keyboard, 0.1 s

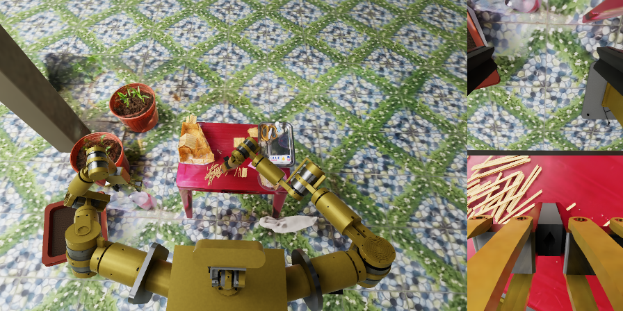R -17 1304 606, -14 95 28, 90 0 44, 0. L -485 1203 448, -2 100 0, 100 2 -1, 91. Camera 1323, 1 88 47, 100 -2 0

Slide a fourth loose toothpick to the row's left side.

R> d5
